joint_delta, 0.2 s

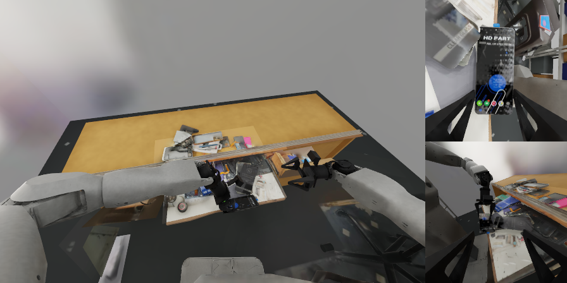R joints -6 -64 31 93 -56 1 69, 452 -260 149, 2 98 -19, 96 -7 -28, 89. L joints 57 42 -95 -105 62 50 25, 364 -17 39, -31 -50 -81, -87 -19 45, 71. Torso joints -343. Base. Camera 160 59 727, 63 0 -77, 0 -100 0

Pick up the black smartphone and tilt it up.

R531505488498436492484501 L476522529475550484499459 B500500500
